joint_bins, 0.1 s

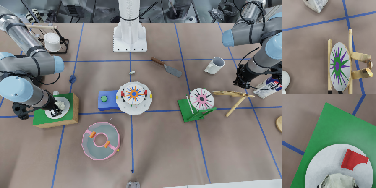R joints 57 -59 85 -100 127 96, 589 -397 121, -15 -9 -98, -86 -48 17, 54. L joints -66 -103 -106 -74 -123 -107, 525 563 204, -7 20 -98, 98 -17 -10, 12. Camera 852 -1 823, -41 6 -91, 6 100 4

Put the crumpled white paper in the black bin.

129 128 129 126 128 127 43 128 128 128 128 128 128 37
